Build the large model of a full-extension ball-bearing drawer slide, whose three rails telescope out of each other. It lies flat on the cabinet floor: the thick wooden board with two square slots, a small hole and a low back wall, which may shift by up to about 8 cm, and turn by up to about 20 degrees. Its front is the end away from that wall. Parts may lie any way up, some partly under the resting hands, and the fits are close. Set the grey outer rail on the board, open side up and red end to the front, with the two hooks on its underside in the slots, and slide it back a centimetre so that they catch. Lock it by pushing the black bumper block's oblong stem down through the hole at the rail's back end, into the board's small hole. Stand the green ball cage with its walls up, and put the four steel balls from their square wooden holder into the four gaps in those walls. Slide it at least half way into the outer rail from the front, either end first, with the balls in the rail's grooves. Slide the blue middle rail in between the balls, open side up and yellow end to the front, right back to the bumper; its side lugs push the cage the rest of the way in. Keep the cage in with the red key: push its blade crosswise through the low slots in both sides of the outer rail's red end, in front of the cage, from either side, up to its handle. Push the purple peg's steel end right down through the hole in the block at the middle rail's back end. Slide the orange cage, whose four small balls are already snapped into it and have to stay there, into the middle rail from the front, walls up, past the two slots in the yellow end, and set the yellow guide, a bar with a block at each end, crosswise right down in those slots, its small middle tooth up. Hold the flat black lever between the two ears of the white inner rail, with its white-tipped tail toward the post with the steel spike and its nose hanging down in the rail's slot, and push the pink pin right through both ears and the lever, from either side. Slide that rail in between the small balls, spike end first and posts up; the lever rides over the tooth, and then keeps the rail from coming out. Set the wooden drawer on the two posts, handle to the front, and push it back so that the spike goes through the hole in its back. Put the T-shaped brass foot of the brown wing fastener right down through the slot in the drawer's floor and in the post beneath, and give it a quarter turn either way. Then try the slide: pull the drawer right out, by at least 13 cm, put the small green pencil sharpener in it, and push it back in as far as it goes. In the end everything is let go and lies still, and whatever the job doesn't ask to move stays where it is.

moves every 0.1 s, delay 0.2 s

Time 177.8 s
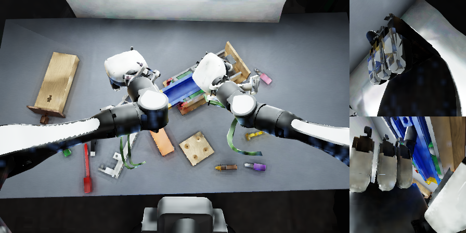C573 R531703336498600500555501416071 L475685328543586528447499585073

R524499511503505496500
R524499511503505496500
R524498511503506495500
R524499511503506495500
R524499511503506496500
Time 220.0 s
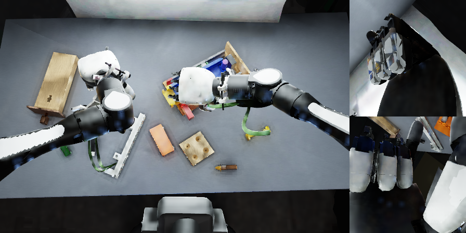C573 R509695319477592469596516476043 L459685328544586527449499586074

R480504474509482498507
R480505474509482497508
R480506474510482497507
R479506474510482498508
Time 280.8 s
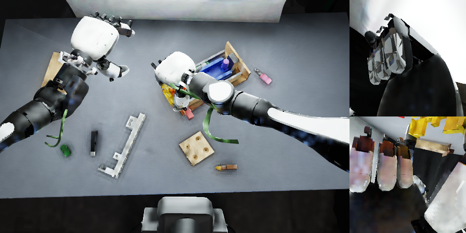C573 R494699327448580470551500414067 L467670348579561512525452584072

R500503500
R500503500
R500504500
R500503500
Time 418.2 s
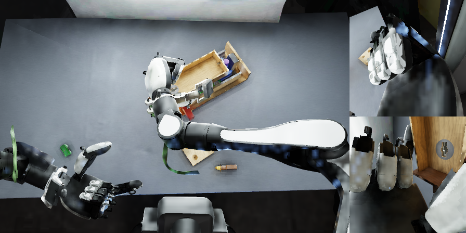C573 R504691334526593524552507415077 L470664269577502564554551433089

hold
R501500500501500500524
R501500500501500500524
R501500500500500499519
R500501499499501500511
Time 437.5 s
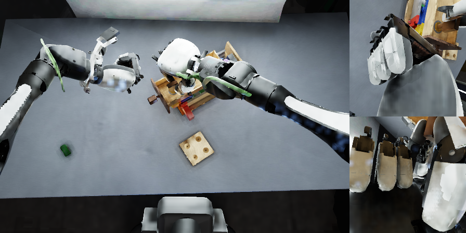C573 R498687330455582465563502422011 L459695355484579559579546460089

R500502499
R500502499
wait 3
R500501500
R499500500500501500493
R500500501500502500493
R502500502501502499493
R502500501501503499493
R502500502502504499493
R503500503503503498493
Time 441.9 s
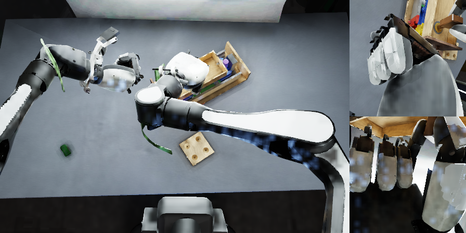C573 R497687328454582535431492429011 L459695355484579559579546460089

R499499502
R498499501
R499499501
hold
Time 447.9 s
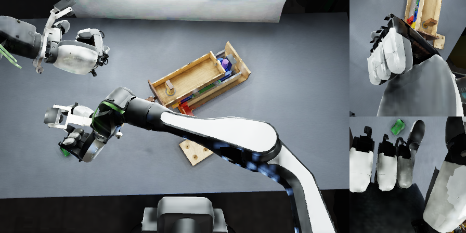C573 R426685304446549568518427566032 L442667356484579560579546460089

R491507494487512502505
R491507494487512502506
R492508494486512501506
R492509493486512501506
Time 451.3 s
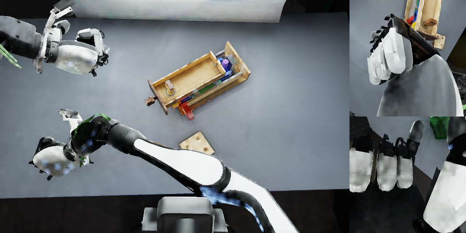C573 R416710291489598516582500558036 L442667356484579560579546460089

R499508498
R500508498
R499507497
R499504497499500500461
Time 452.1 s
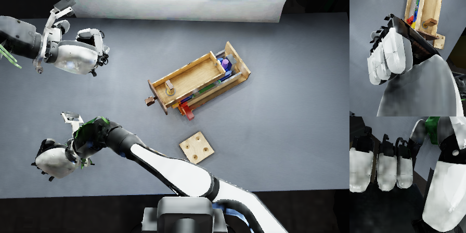C573 R415714290489598516582500558017 L442667356484579560579546460089

R501501500500499499487
hold
hold
hold
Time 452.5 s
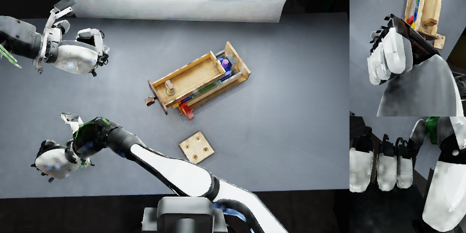C573 R415714290489598515581500558017 L442667356484579560579546460089

hold
hold
hold
hold
hold
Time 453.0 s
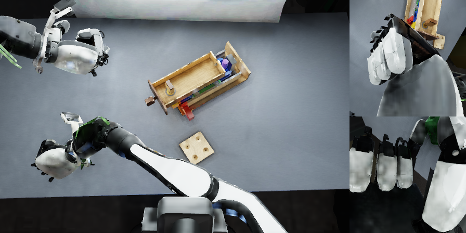C573 R415714290489598515581500558017 L442667356484579560579546460089

hold
R505491501
R509482501
R518473505
R527470513
R525477516
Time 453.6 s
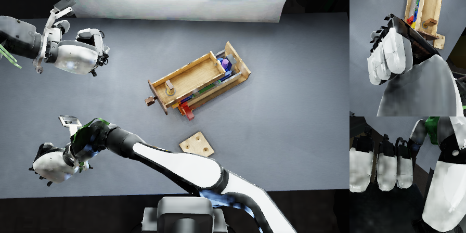C573 R416710286490599513581501559017 L442667356484579560579546460089

R528480517
R530478514
R533476512
R534474515
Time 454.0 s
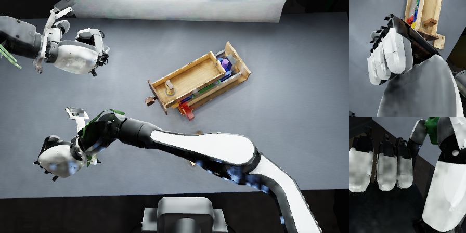C573 R424701289489598514581500559017 L442667356484579560579546460089

R535475517
R535477517
R536479516
R537479516
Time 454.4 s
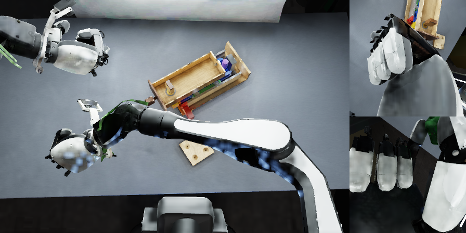C573 R435692292489598514581501559017 L442667356484579560579546460089

R537480515
R537481517
R537482517
R537483517
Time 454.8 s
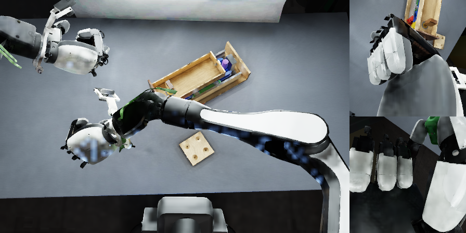C573 R447684296489598515581500559017 L442667356484579560579546460089

R537484517 L503505497501504504496
R537484518 L505511493501508508500
R537484517 L505514491501509510500
R537486519 L507513491501510510500
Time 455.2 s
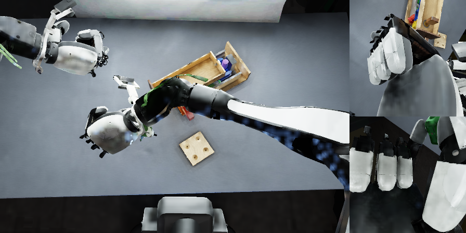C573 R460678302489598515581499559017 L441668355483578560577549459090

R537488521 L508512491502511510500
R536490521 L507512491502510510500
R535493524499500500490 L507512491502510510494
R535496526 L506511492502510509494
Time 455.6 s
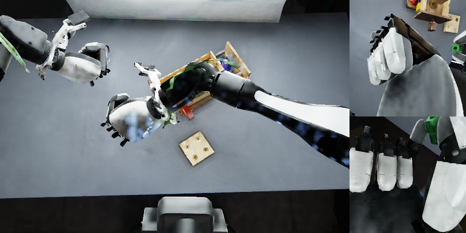C573 R473673307489598515580499560017 L443674352480574564563560450089

R534498527 L504511492502510509500
R533498527 L504510492502510509500
R532497526 L505510492502510509500
R532497526499500500490 L505509492502510509500
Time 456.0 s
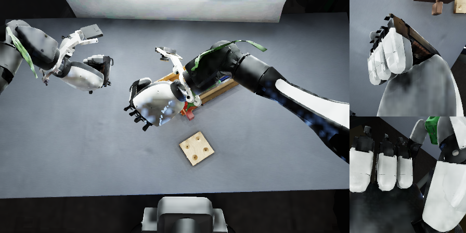C573 R485672316490598515580499561017 L444678349480570568548568444085

R532497526 L504509492502511509494
R531497527 L504508493503511509494
R529497526499500500490 L503509493503510509500
R514496518499498500490 L505509491503513510500
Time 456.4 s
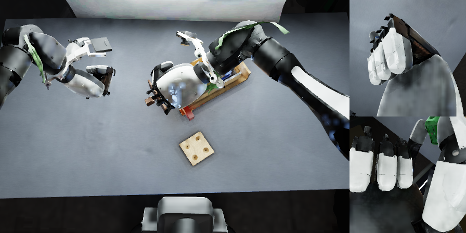C573 R497672326490598515579499561017 L445682346481566573530575441082

R499495510499496500490 L505510490503515512500
R505495494500496500490 L505509491503514511494
R518496483 L505508492503514510494
R525497483 L504506494502511508500
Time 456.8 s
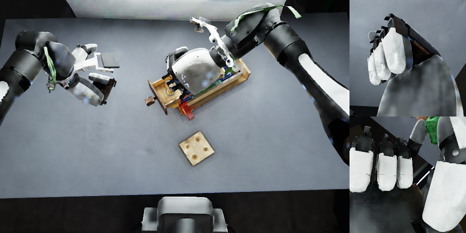C573 R503670332490599513578499562017 L447685343485560579508580441079

R534497487 L503506494502510507500
R537498486 L504505494503511508500
R538498483 L504505494503511508500
R539498482500501501490 L505505494503511507494
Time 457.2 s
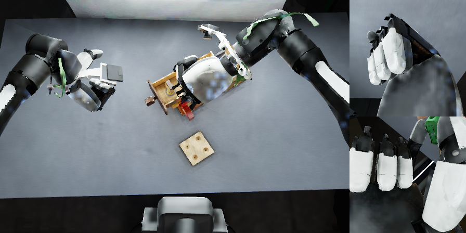C573 R510669326489599513576499565017 L447688341491556582490582443075

R539497481 L504505495503512507494
R539497481 L504504495503512507500
R537496481 L504503495503512509500
R538496481 L505504494503513509500
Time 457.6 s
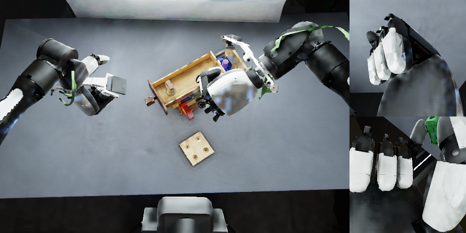C573 R523669319490598514576499565017 L449690338498552585473582449070

R530497485 L505503495502511507500
R517498493 L505503494503512507494
R506498498 L505503494504515509494
L507503493504517511493
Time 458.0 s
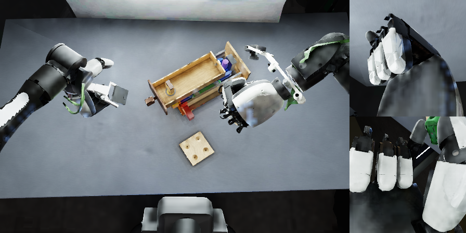C573 R535668313490599514576499564017 L449691337506549587456580458069

R499499499 L507502494505517511500
L509502494504517510495
L510501493504518510500
L509500494505518510495
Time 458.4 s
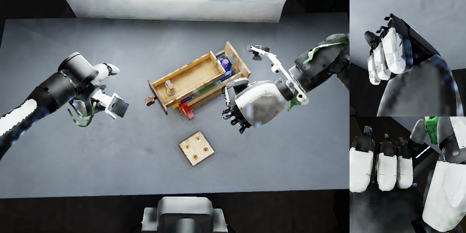C573 R536668312490599514577499564017 L451692335518546587437574474062

L510500494505517510500
L511499494505517510495
L511498494505518510500
L512498494505518509500
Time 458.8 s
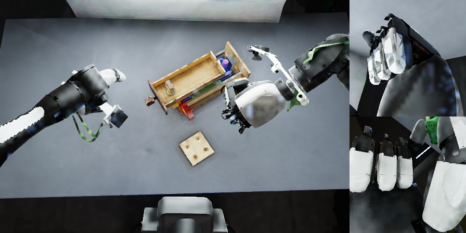C573 R535667312489599514577499564017 L454692333532544584424564495057

L513497494505517509500
L513496494505517510495
L514496493506518510495
L516495493506518509494
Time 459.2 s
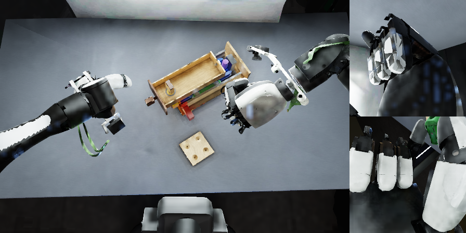C573 R535667312489598514577500564017 L458691331545544578417553519054

L516495492506518509500
L517494493506517509500
L518494492506517509500
L519492491507517508500
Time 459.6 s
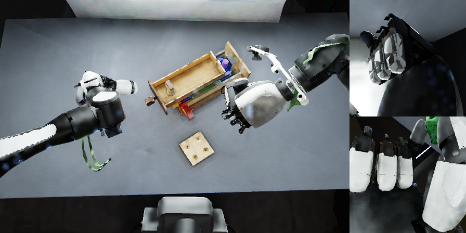C573 R535667312489598514577500564017 L463689329556545569418538542048

L520492490507518508500
L520491489507518508494
L520490490507517508494
L513494493504511505500
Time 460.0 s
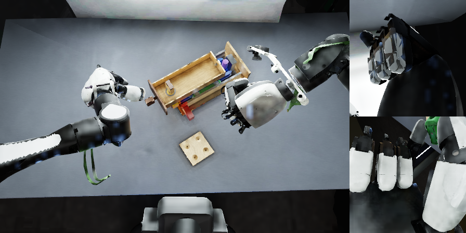C573 R535667312489598514577500564017 L470686327566546560426523564047

L512495493504509503500
L512495493505509504500
L513494492505510504500
L510495493503508503500
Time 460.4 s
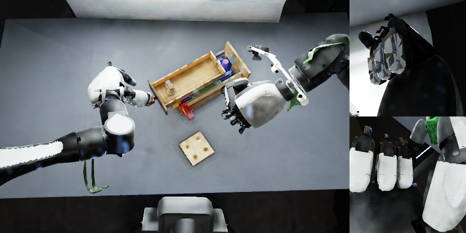C573 R535667312489598514577500564017 L475683324571547553436513575043

L508498494502506503500
L508501495503506503500
L508502495503506502500
L509502494502506502500
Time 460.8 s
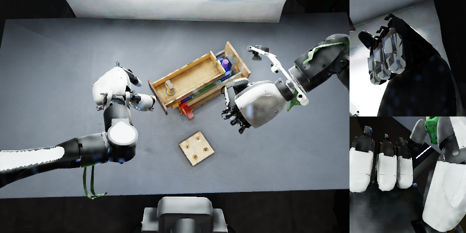C573 R535667312489598514577500564017 L478682322573548548443506582043

L509502495502506502500
L507501496502504501500
L504501497
L502500498
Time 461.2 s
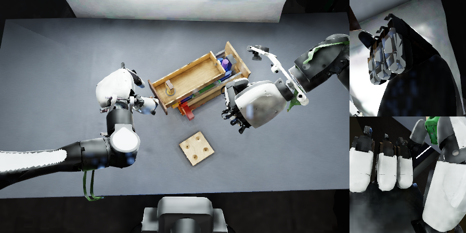C573 R535667312489598514577500564017 L480683321575549545448501585043

L502500499
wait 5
L501508499
L501515499499500499500
L501514498
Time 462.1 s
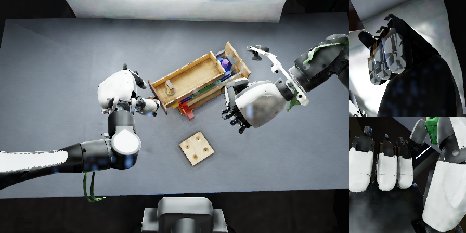C573 R535667312489598514577500564017 L481683321575549544449500586043

L499512500
L499511501
L499511502
L499506502
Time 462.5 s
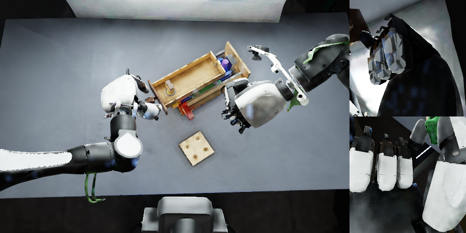C573 R535667312489598514577500564017 L482688319576548543450502586043

L500505501
L499506501
L499509501
L499509501
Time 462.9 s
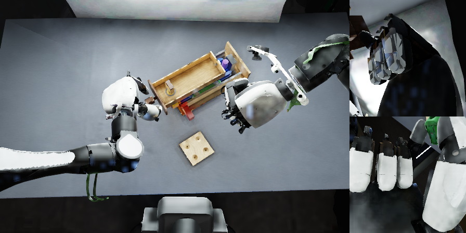C573 R535667312489598514577500564017 L482691319576548543450502586043

L499506502
L499502502499500501460
L499500502500500500460
L499500501500500500476
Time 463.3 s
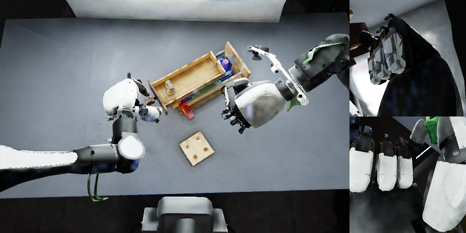C573 R535667312489598514577500564017 L482693319576549543450502586035

L499500501500500500490
L500500501500500500490
L500500501500500500490
hold
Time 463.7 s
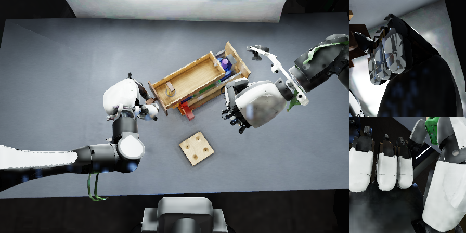C573 R535667312489598514577500564017 L482693320576549543450502587015

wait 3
L499500501
L498500502
L495499499
L492500496
L479500489
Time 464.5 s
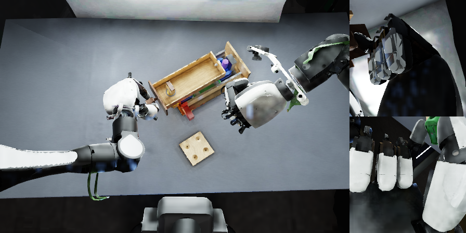C573 R535667312489598514577500564017 L482694320576549542450502587015

L469499484
L476498488
L474498489
L471499485
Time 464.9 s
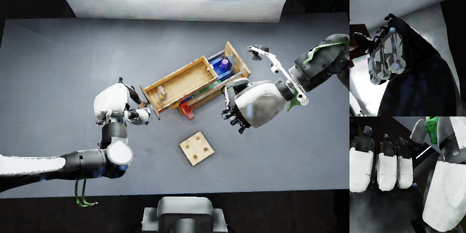C573 R535667312489598514577500564017 L475694316577548543450503587015

L476499489
L475497489
L474498487
L476498488
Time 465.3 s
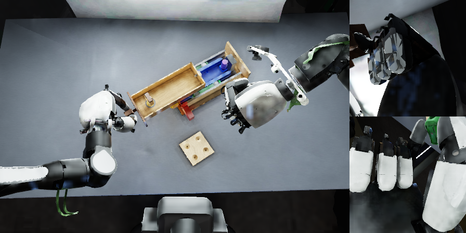C573 R535667312489598514577500564017 L466694311577548542450503587015

L479497491
L482498491
L484498492
L486498494
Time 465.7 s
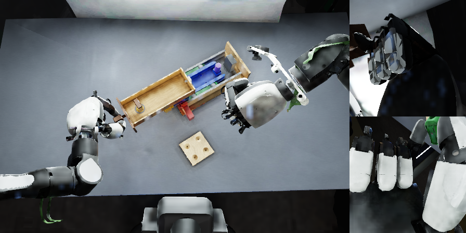C573 R535667312489598514577500564017 L459694307577548542450503587015

L489498495
L490498496
L493498498
L494498498
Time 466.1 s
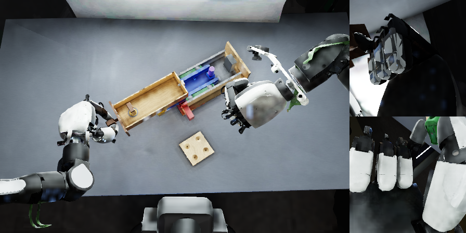C573 R535667312489598514577500564017 L454694304576549542450503587015

L493498498
L492499497
L493498498
L496498499
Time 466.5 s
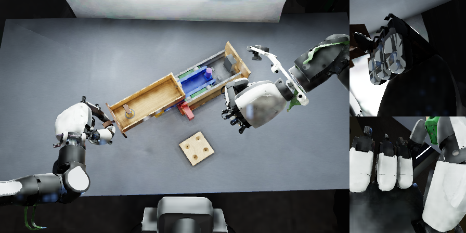C573 R535667312489598514577500564017 L452694303576549542450503587015

L498498500
L498499500
L498499500
L499498501
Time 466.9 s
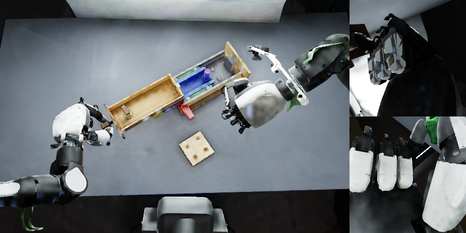C573 R535667312489598514577500564017 L451694303576549542450503587015

L499499501
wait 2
R486504502
R471508504
R466509503
R461509502
